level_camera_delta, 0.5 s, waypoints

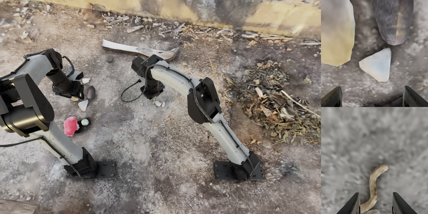R -53 709 424, -3 100 3, 80 0 59, 33. L -423 655 398, 0 100 -1, 99 0 -15, 62. Camera 733, -2 89 46, 100 2 0

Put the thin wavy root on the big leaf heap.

R499509500499500499499 L502474494500500500501
